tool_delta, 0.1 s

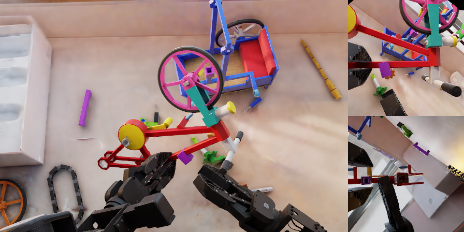R 11 767 131, -82 -16 55, -25 -76 -60, 37. L -59 757 165, 46 56 68, 49 48 -73, 12. Camera 909, -6 94 33, 100 6 0

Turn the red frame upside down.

R500500500500500500501 L490534498493497499488
